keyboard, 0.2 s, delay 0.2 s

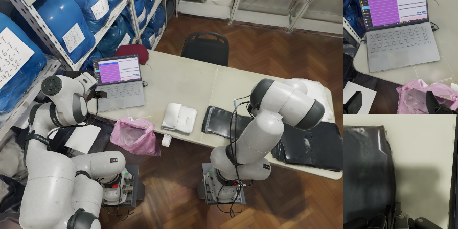R 593 1135 448, -2 100 -2, 96 1 -29, 10. L -396 777 508, -2 88 47, 100 2 0, 89. Camera 1160, 0 89 46, 100 0 0

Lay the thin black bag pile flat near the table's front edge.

R> z26
